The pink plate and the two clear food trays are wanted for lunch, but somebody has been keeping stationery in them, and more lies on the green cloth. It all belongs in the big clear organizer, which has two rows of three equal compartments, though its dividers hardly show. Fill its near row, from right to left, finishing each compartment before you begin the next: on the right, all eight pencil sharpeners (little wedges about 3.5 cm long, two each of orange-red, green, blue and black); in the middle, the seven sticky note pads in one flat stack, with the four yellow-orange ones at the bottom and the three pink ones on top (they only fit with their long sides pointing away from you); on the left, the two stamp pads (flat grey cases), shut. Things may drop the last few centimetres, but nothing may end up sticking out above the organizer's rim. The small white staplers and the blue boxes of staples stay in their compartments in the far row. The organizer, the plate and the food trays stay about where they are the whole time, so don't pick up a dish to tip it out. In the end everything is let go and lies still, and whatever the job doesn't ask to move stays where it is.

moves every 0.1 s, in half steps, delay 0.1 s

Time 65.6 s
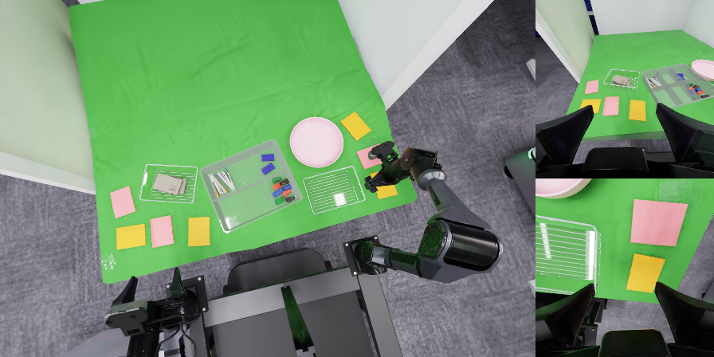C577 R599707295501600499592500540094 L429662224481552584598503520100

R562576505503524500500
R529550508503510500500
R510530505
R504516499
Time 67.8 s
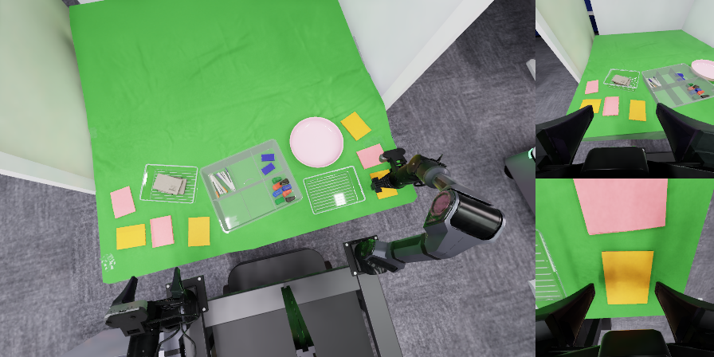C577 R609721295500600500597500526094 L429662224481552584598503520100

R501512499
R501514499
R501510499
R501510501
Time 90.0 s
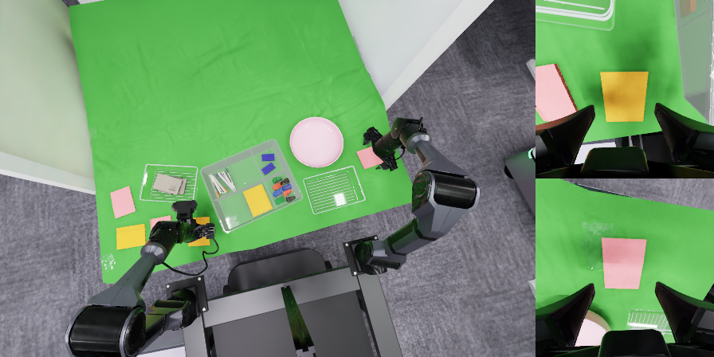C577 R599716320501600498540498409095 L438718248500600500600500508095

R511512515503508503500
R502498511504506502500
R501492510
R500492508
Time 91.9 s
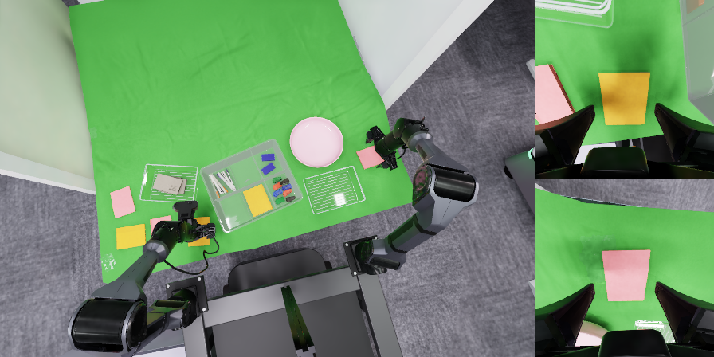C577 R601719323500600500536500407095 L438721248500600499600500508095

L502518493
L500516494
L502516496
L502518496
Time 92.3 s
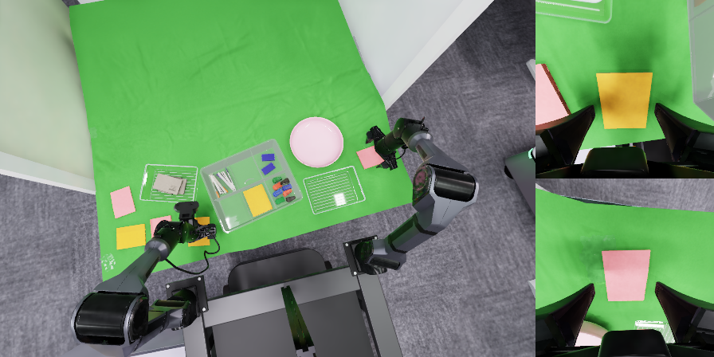C577 R601719323500600500536500407095 L438723248500600499600500508095

L502514496
L500500500
hold
hold
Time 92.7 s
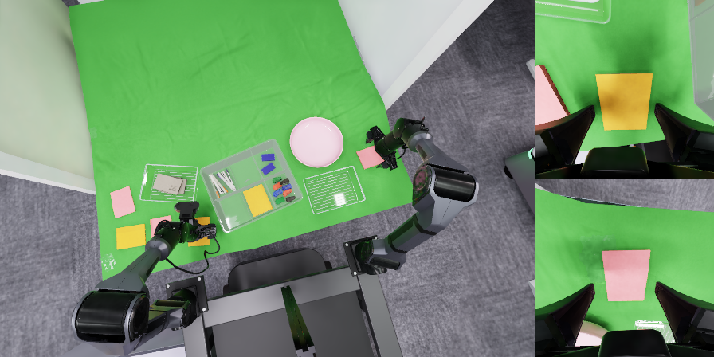C577 R601719323500600500536500407095 L438723248500600500600500507095

hold
L500502500500500500472
L500502500500500500472
L500502497500500500484
L500502497500500500492
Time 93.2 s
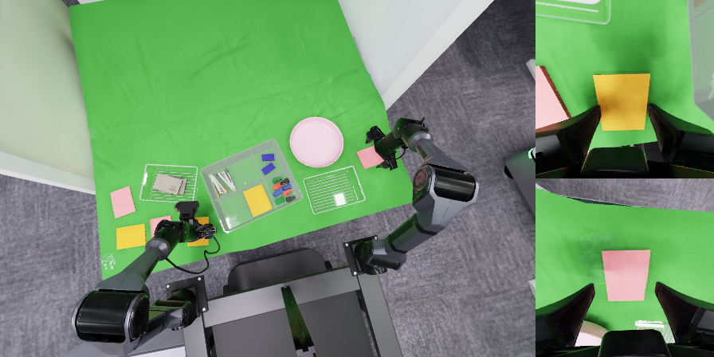C577 R601719323500600500536500407095 L438723249500600500600500507075

L500502497500500500492
L500500497500500500492
L500500497
L500502497
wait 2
L501482499
L501462499
L515418505500498500490
L529384514500496500490
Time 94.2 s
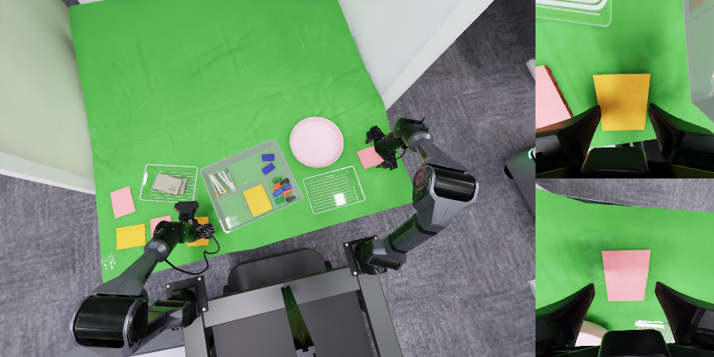C577 R601719323500600500536500407095 L438721249500600500600500507075

L564380534500490500490
L590392545499484499490
L619428559499476499490
L635454566499468499490
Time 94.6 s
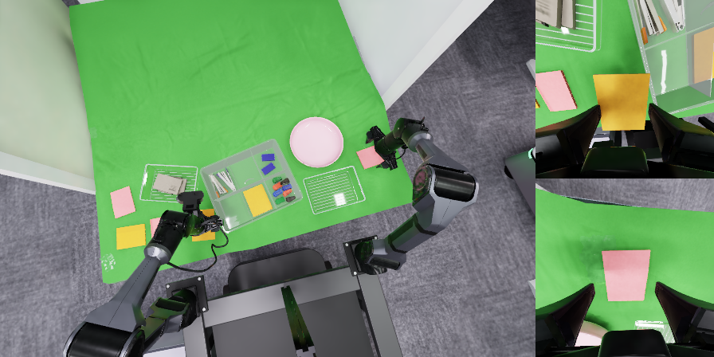C577 R601719323500600500536500407095 L449704255501600501599499512075

L644480571497464500490
L646490572497462500490
L642502571499464501490
L636508568500468500490
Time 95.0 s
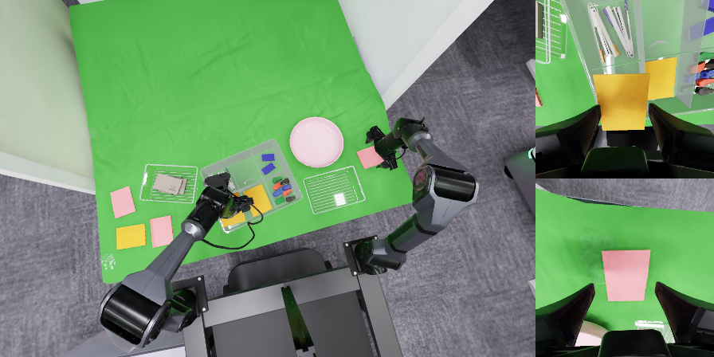C577 R601719323500600500536500407095 L473702268501600501595499530075

L601522551500478500490
L569532534499486501490
L533520515499494501490
L515504508
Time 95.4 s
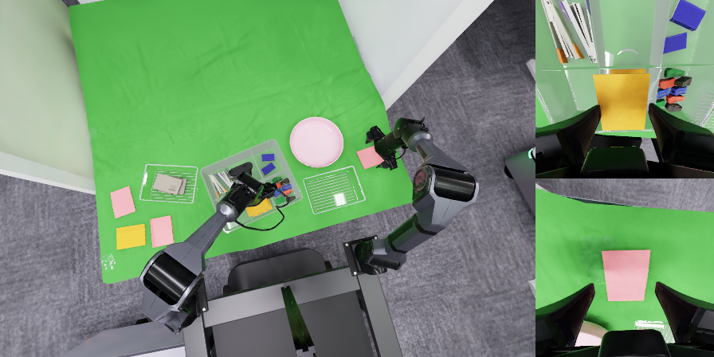C577 R601719323500600500536500407095 L489707276501600500591499541075

L507490505
L504486504
L503488503
L503488503
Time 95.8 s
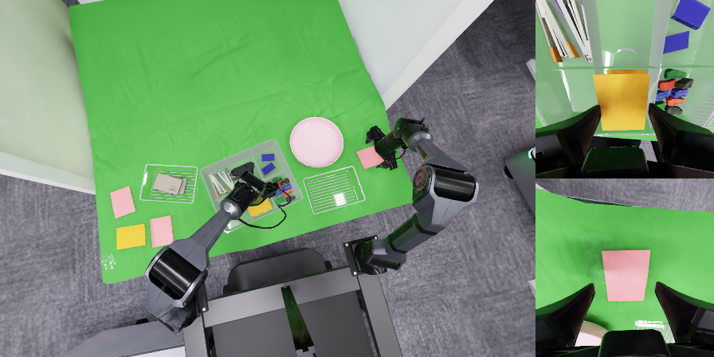C577 R601719323500600500536500407095 L490708277500600499591500542075

L503490503
L503492500
L501494499
L499496499
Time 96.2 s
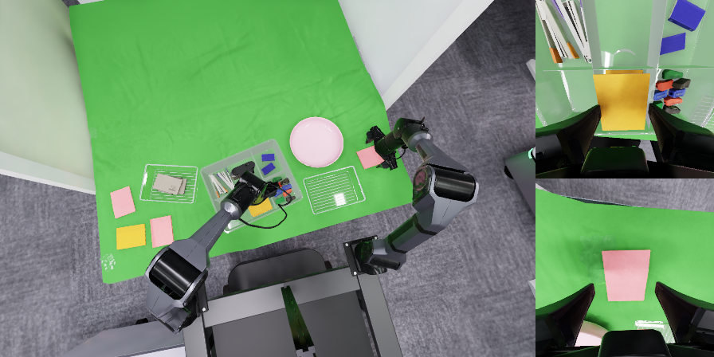C577 R601719323500600500536500407095 L490708277500600500591500542075

L500496500
L500496500
hold
hold
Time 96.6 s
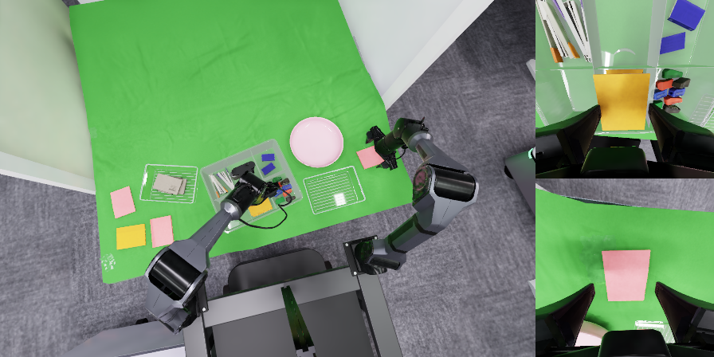C577 R601719323500600500536500407095 L490707277500600500591500542075

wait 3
L501502499
L504502499
L506506497
L506510497
L506518500
L504526502500498500490
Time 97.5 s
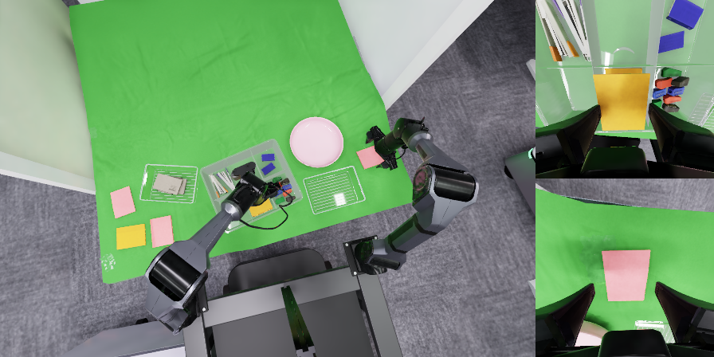C577 R601719323500600500536500407095 L491707277500600500591500542075

L503534500
L503538500
L501534501
L501528501
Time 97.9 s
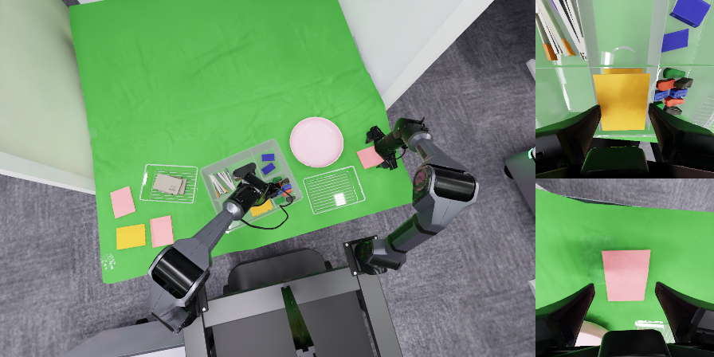C577 R601719323500600500536500407095 L491710277500600500590500543075

L500520500
L500516500
L499516499
L499514499
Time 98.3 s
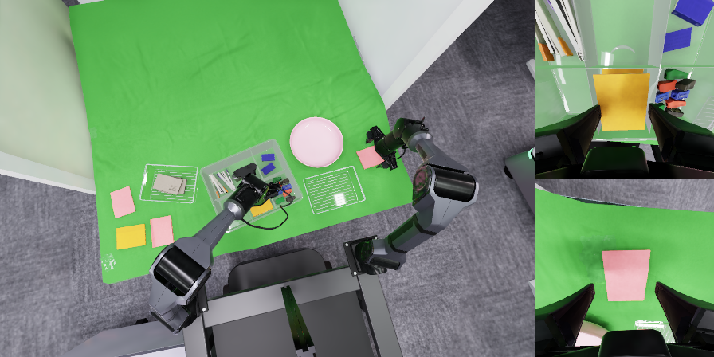C577 R601719323500600500536500407095 L491711277500600500590500543075

L499514499500500500514
L500512500
L500508500
L499506499499500501496
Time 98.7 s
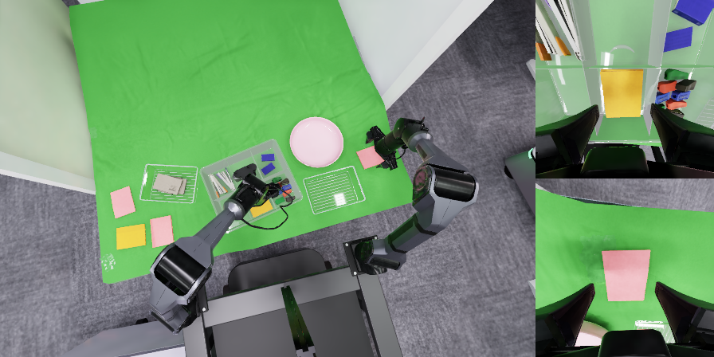C577 R601719323500600500536500407095 L492712277500600500590499543082

L499506499
L500506500
hold
hold
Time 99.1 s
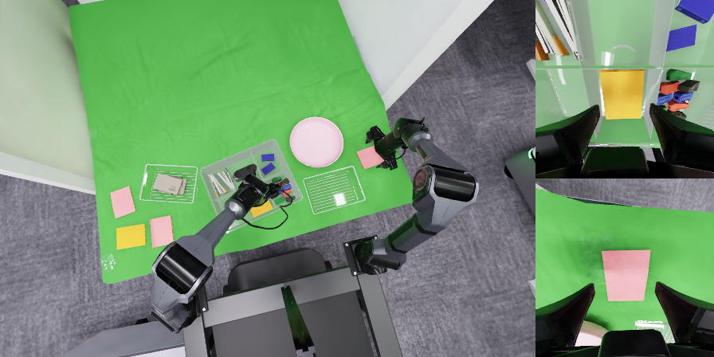C577 R601719323500600500536500407095 L491714277500600500590500543079

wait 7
L500478500
L500458500
L479452492501496499500
L460452486501492499500
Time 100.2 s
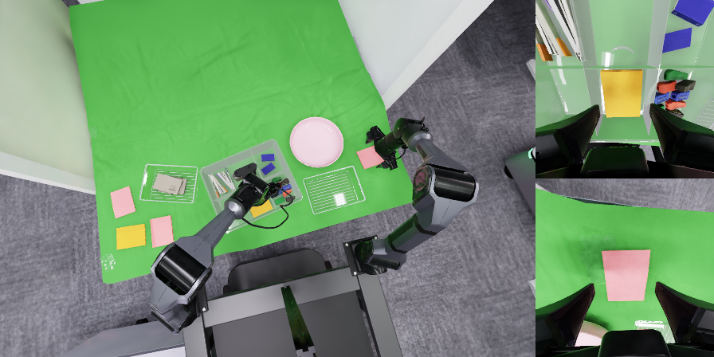C577 R601719323500600500536500407095 L491711277500600500590500543079

L412470472500480500516
L370490459496470501516
L343502454497458500508
L339504455500450500500
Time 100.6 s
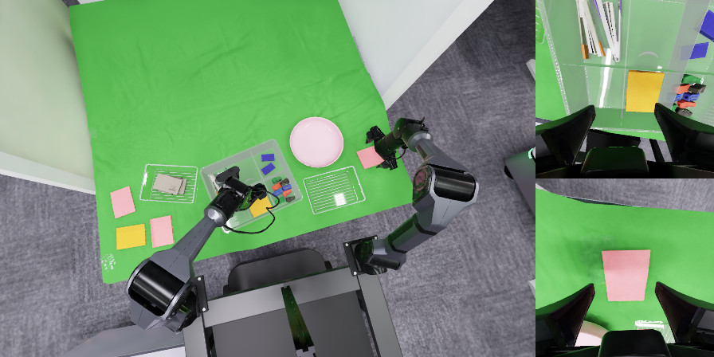C577 R601719323500600500536500407095 L477706272499600499585501552094

L339502455503444497500
L340502454503440497500
L339502453503436497500
L340502454501434499500
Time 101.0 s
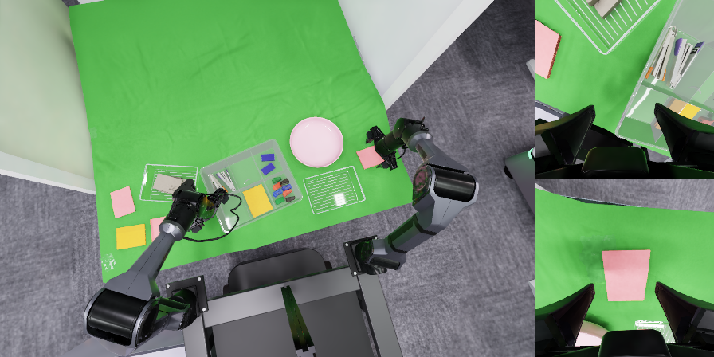C577 R601719323500600500536500407095 L449706264499600498565502576094

L342502453501432499500
L342502453503432500500
L342506450503436500500
L342508450503438500500
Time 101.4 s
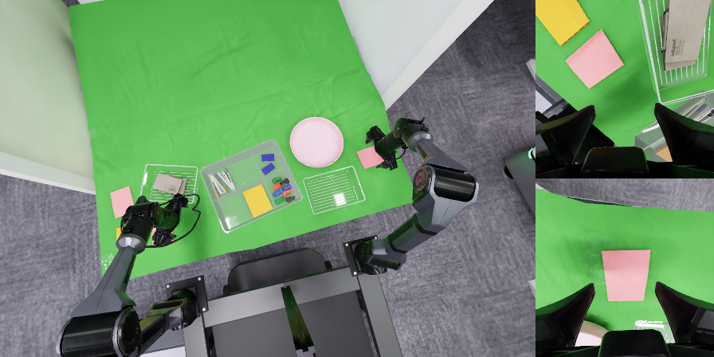C577 R601719323500600500536500407095 L422706256499600498530502595094

L341514451503446500500
L341520451503450500500
L346532457503458500500
L352542460504462499500
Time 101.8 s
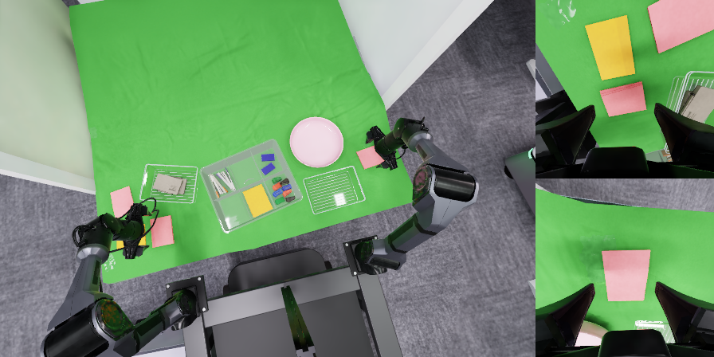C577 R601719323500600500536500407095 L396708248499600498497502600094

L391554473504476499500
L427560483503486500500
L466542496
L484522501
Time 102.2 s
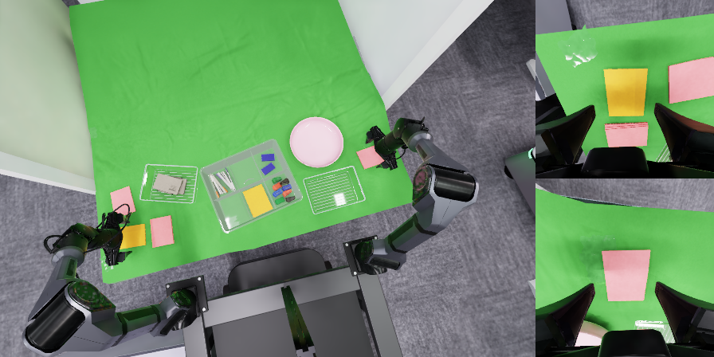C577 R601719323500600500536500407095 L379716243500600498483502598094

L493506504
L496502504
L497502503
hold
hold
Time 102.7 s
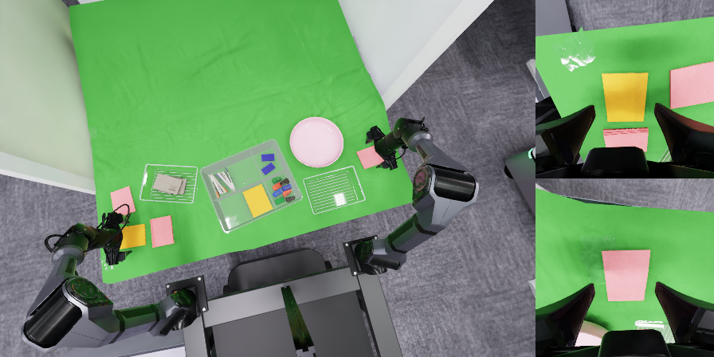C577 R601719323500600500536500407095 L378718243500600499483501598094

hold
hold
hold
hold
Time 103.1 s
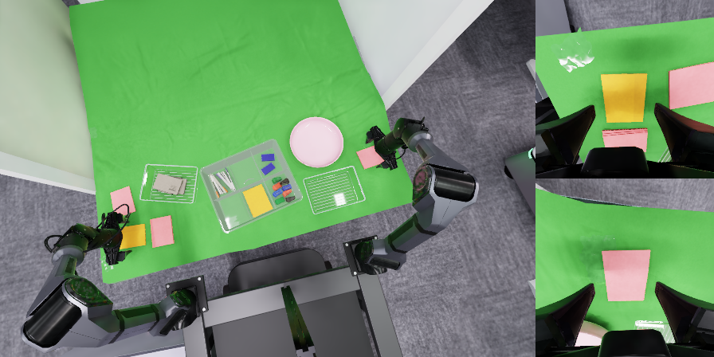C577 R601719323500600500536500407095 L377718243500600500483500598094

L503506500
L504512502
L504510502
L506512500501498499500
L510516499
L509514498
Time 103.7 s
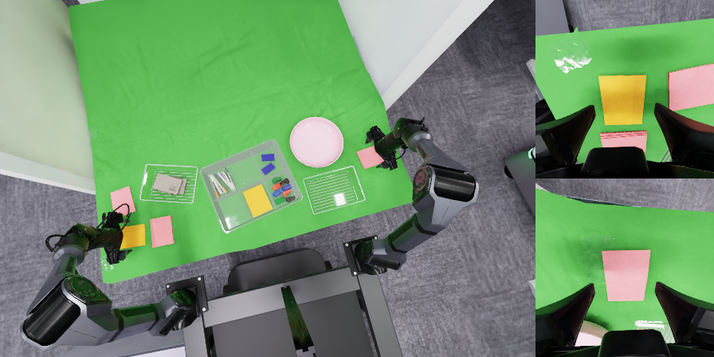C577 R601719323500600500536500407095 L377719244499600501482499598094

L509516498
L507516499
L507518499
L506520497
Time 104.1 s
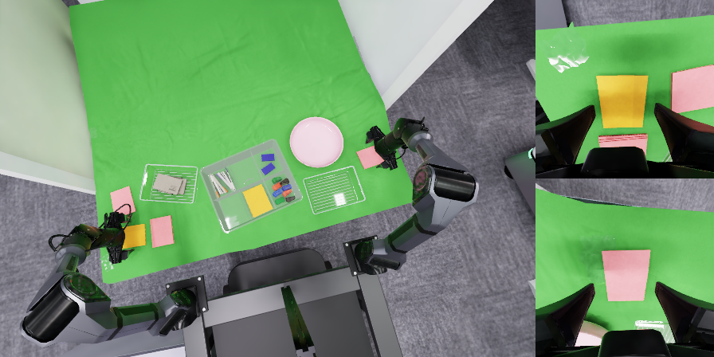C577 R601719323500600500536500407095 L377722244499600501481499598094

L506520497
L507520496
L507514496
L500500500
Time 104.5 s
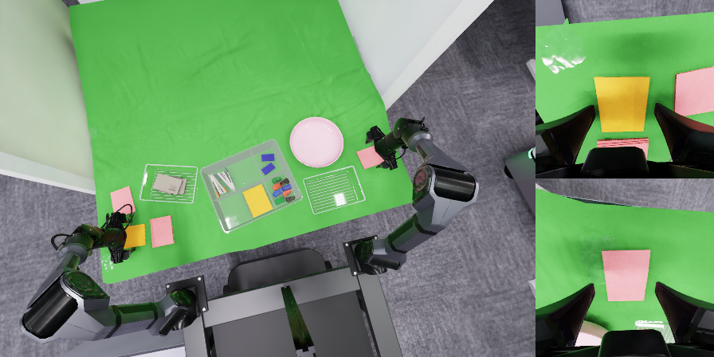C577 R601719323500600500536500407095 L377724244499600501481499598094

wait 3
L503502500500500500472
L503502500500500500472
L501502499500500500485
L501502499500500500492
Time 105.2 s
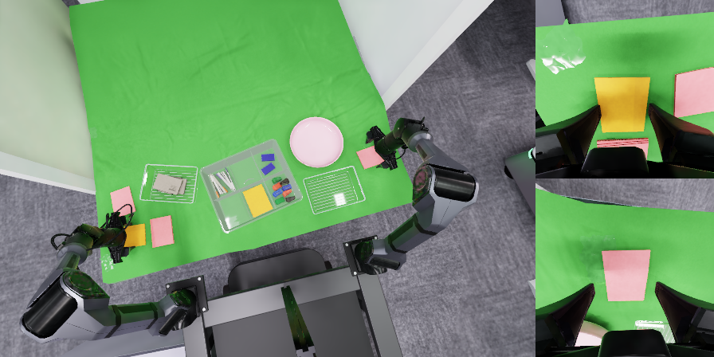C577 R601719323500600500536500407095 L377724244500600501481499598075

L501500499500500500492
L501500499500500500492
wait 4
L507480502
L513460502
L553434513500510500490
L590418523499518499490
L632426534497530497490
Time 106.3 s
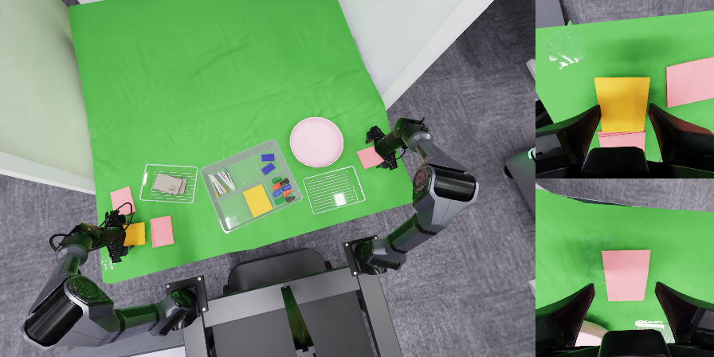C577 R601719323500600500536500407095 L381717246498600502485497599075

L654440537497538497490
L667460539496548498490
L667470539497554500490
L665478541497558500490
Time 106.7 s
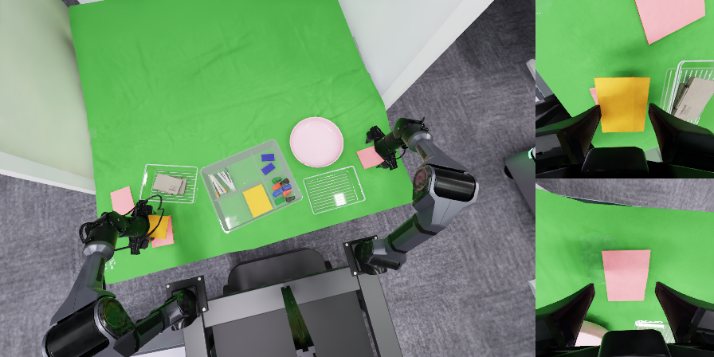C577 R601719323500600500536500407095 L406709254500600502509498600075

L665482541499562501490
L665486541499564501490
L664486545500566503490
L662490549500566503490
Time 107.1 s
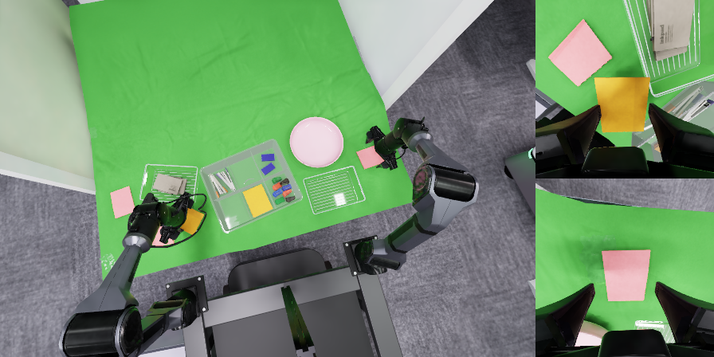C577 R601719323500600500536500407095 L434707261502600502545498589075

L662494549500564503490
L664494548500560503490
L662494546500558503490
L660494546500554503490
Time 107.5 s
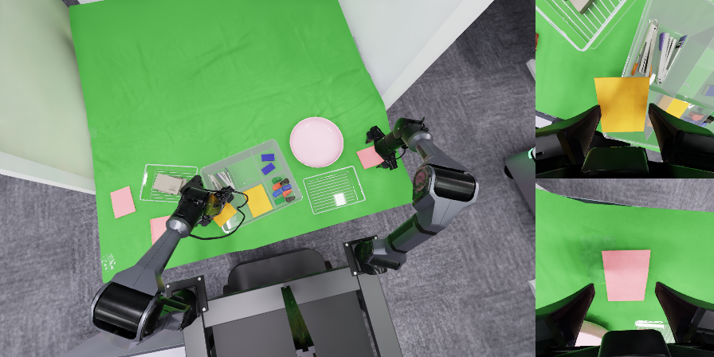C577 R601719323500600500536500407095 L462707270503600502574497568075

L655494544500548503490
L626496536500536503490
L598498527500526506490
L550498513500514506490
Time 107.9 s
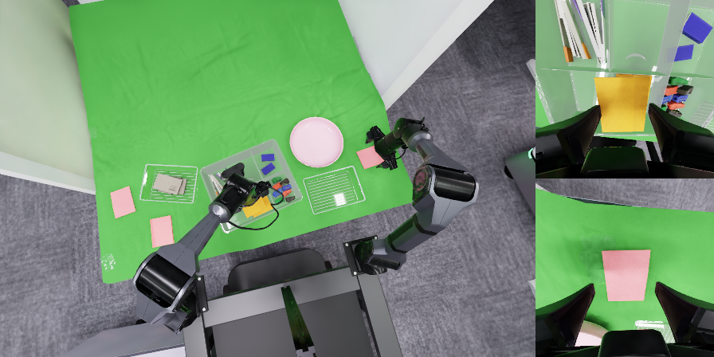C577 R601719323500600500536500407095 L487707277503600501588496547075

L518496505498506504490
L501494501
L497492503
L497492503
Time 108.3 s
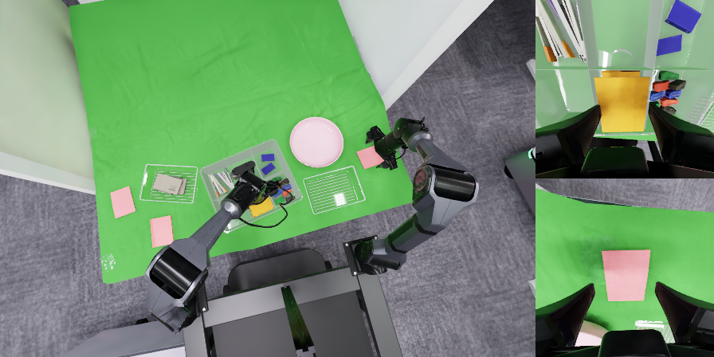C577 R601719323500600500536500407095 L491708278502600501590497544075

L497492503
L496492501
L499494501
L499496501
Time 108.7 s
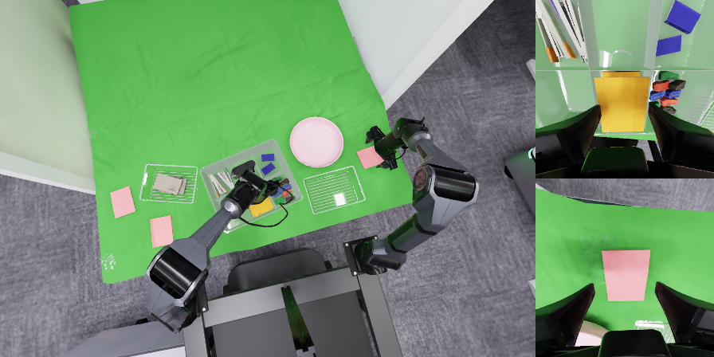C577 R601719323500600500536500407095 L491708278502600500590498543075

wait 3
L500504497
L499508496
L499514496
L499520496503500500490
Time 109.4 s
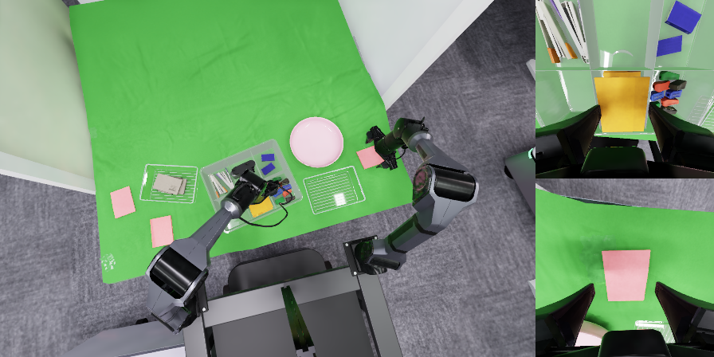C577 R601719323500600500536500407095 L491708278501600500590499543075

L501524499
L503526500
L504522502
L503520500
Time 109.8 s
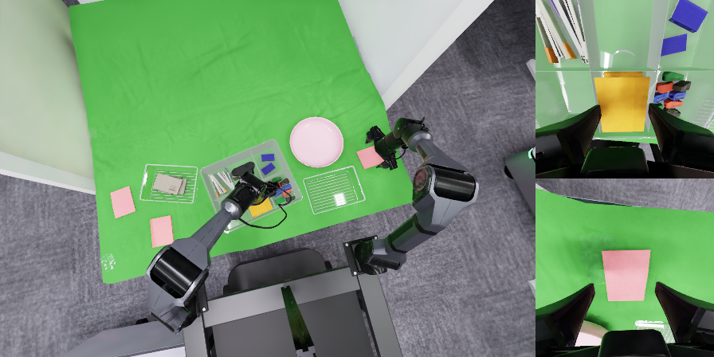C577 R601719323500600500536500407095 L490710278501600501590499543075

L504516499
L503514497
L503512497
L501510499
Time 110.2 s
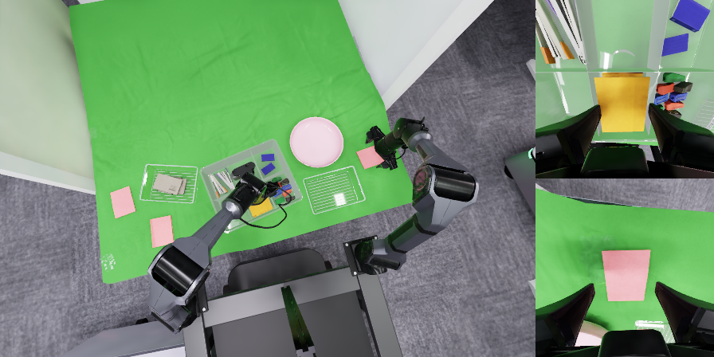C577 R601719323500600500536500407095 L491711278501600501590499543075

L503510497500500500514
L503510497
L501510499
L500508497499500501494
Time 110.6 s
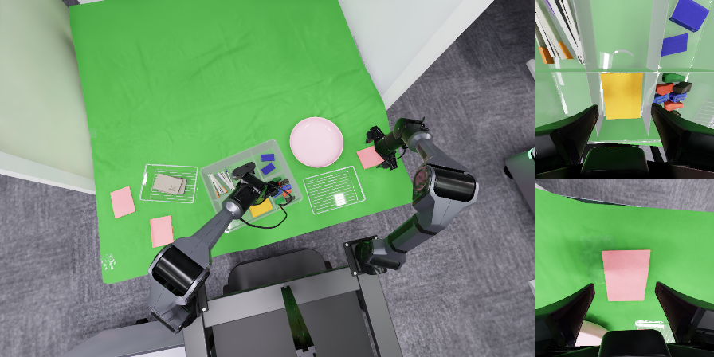C577 R601719323500600500536500407095 L491711278501600501590498543083

L500508497499500501494
L500506497
hold
L500496503
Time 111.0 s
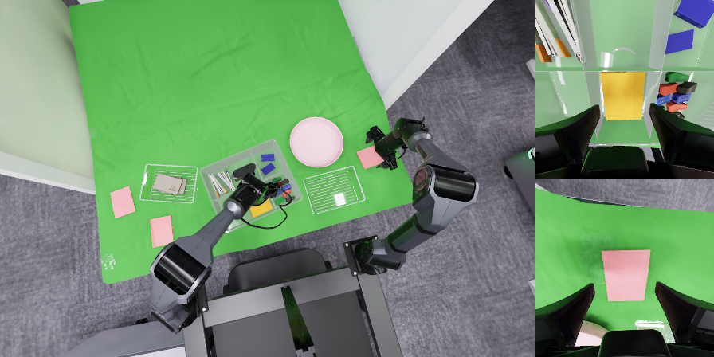C577 R601719323500600500536500407095 L491713277500600501590499543078

L500496503
L500496503
L500496503
L501496501
L500496503
L501496501
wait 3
L497482500
L496464498
L467458487
L436460478500504500500
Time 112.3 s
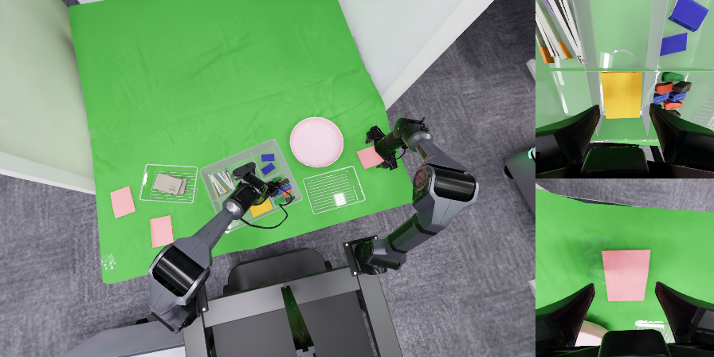C577 R601719323500600500536500407095 L491710278501600502590498543078

L390480460499506501516
L359496450497510503516
L344506446499514501509
L345506447500516500500
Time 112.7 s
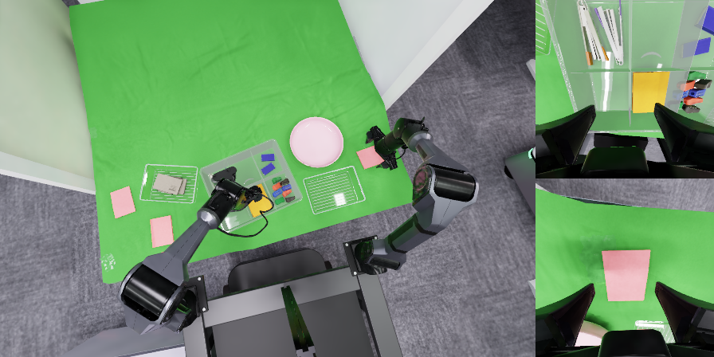C577 R601719323500600500536500407095 L473705271500600500591500541093

L346504449500516500500
L348504447500518500500
L346506446500518500500
L348510444500518500500
